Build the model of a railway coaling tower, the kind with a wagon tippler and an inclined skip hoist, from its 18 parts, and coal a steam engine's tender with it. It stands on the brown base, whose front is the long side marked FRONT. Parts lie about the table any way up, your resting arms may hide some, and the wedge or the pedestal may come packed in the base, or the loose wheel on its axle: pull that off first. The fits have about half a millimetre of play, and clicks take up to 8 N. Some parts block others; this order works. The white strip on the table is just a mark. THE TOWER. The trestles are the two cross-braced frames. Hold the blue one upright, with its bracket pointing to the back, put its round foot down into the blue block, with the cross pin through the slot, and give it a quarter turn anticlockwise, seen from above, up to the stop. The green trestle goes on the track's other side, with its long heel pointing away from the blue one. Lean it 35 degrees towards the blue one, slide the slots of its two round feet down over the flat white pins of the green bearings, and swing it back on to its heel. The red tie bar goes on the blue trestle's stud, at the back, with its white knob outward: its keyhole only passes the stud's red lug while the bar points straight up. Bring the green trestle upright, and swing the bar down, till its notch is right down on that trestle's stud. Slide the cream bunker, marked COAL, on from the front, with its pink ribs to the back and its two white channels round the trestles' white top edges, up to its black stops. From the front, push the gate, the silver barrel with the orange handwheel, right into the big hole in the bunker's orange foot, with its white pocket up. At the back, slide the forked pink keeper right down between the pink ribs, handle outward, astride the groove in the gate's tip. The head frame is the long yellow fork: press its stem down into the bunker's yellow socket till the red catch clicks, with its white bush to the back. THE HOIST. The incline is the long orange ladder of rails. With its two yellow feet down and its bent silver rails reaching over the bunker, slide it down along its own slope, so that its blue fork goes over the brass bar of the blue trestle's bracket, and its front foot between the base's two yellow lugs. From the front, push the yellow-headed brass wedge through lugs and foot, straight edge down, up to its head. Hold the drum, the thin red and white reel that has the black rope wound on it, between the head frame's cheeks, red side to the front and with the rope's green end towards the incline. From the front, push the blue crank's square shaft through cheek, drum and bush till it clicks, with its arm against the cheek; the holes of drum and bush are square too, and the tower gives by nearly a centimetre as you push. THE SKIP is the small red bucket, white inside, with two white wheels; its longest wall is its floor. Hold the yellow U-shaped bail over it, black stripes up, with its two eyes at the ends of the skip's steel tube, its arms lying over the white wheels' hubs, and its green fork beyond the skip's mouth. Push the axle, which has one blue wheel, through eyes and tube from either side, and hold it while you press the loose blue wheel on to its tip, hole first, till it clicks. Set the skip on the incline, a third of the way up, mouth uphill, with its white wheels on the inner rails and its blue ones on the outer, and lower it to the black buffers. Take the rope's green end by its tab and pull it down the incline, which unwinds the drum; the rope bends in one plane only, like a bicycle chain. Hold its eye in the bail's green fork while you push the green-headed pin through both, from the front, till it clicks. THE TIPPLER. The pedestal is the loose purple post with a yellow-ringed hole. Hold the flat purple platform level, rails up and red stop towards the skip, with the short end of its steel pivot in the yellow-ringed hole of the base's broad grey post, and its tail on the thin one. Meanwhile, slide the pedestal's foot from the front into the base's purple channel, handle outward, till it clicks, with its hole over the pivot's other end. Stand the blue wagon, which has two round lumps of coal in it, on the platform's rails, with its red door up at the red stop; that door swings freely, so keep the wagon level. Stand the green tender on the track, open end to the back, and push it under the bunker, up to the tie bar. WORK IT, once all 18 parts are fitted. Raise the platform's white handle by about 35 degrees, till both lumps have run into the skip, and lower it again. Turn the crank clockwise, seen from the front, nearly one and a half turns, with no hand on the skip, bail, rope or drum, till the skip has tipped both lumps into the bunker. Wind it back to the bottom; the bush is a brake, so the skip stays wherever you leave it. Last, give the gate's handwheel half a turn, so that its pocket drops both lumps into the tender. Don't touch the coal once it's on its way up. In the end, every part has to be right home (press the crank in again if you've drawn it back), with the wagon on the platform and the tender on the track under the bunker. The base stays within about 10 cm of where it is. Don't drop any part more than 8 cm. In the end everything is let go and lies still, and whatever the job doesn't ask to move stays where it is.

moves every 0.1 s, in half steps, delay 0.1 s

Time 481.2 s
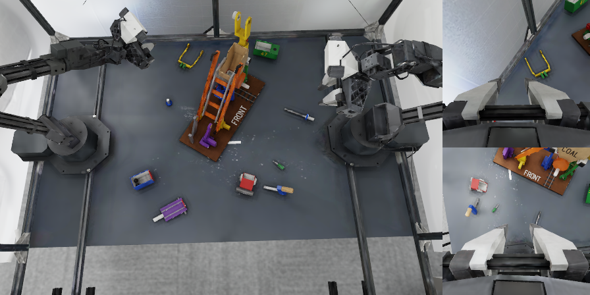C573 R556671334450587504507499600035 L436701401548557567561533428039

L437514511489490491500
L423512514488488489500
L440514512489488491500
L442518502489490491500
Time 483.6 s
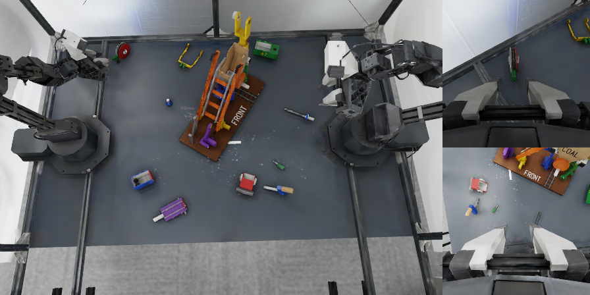C573 R556671333450587504507499600035 L393727400543557570584503446039

L514522503496498495500
L513520505496498495500
L512520507
L511516513
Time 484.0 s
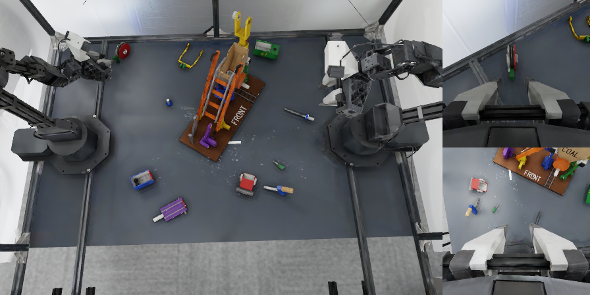C573 R556671333450587504507499600035 L394729401544558569584501446039

L508510511
L506508506
L504506505
L505506503
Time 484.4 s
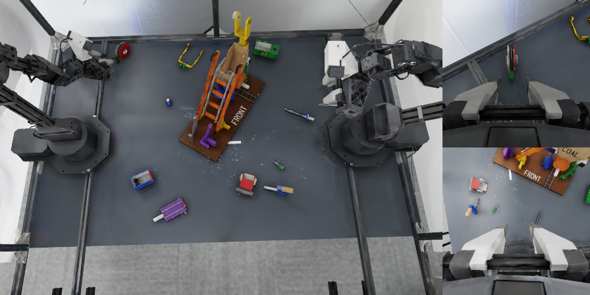C573 R556671333450587504507499600035 L395730402543558569584501446039

L506506501
L502504501
hold
hold
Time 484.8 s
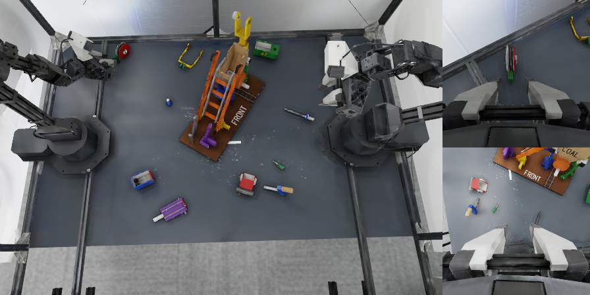C573 R556671333450587504507499600035 L395731402544558569584500446039

hold
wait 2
L504506509
L505512519
L510518526
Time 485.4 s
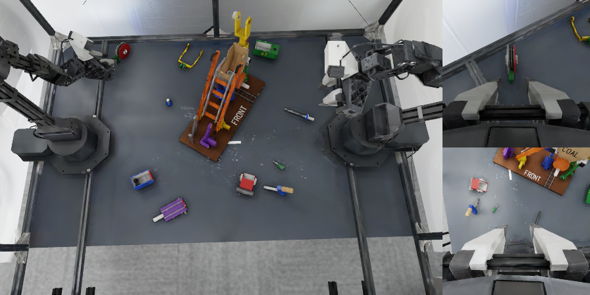C573 R556671333450587504507499600035 L396732403544558569584500446039

L511518525
L511514522
L509512517
L508508514
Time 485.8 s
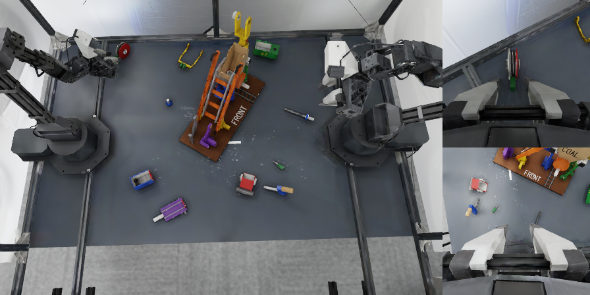C573 R556671333450587504507499600035 L397735408544558568584500446039

L508508511
L508508511
L509508509
L510506510
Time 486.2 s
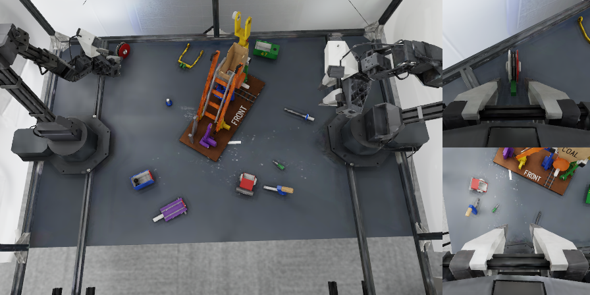C573 R556671333450587504507499600035 L399737409544558568584499446039

L505502507
L503500502
hold
hold
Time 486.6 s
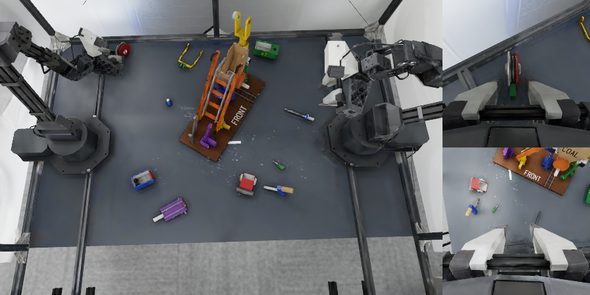C573 R556671333450587504507499600035 L399737410544558568584499446039

L502498501502502501461
L502500501502502501461
L500498500502500501476
L501500498500500500485
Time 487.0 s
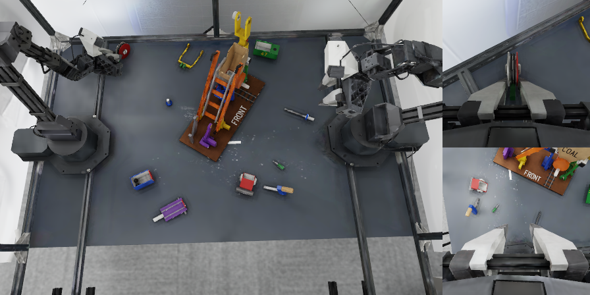C573 R556671333450587504507499600035 L399737410544558569584500446016

L501500498500500500485
L500498500500500500485
L500500500
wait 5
L498480499
L500458500
L525434491505508503490
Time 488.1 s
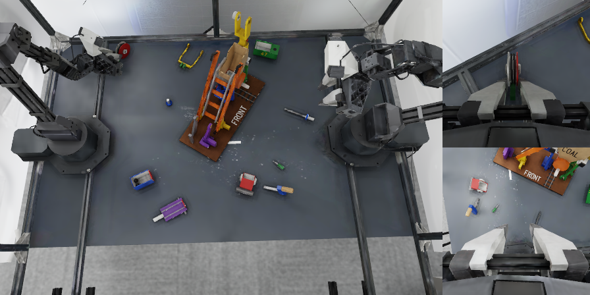C573 R556671333450587504507499600035 L399735410544558568584500446016

L555422483510518506490
L572432469510524506490
L571448464509524508490
L564460463508520507490
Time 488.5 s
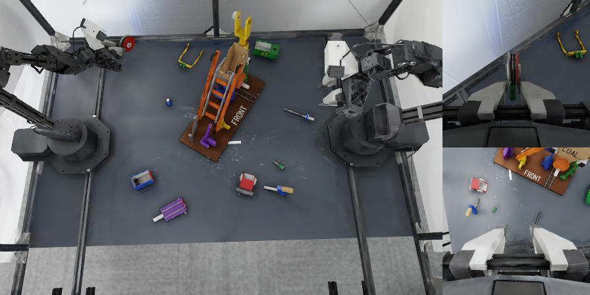C573 R556671333450587504507499600035 L410722407550555566577507436016

L541476472505512503490
L553464470509516505490
L569448467512518507490
L589426476516520509490
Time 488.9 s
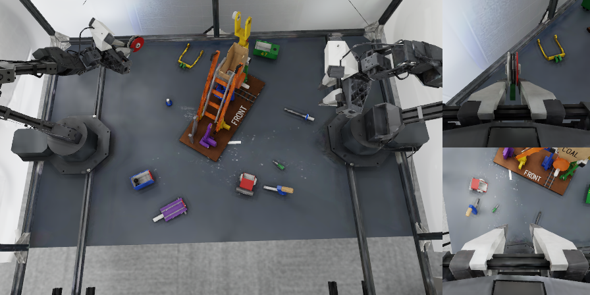C573 R556671333450587504507499600035 L420715401555554564569513429016

L592410496518516508490
L579400531517504507490
L571396553514494508490
L563394567512486507490
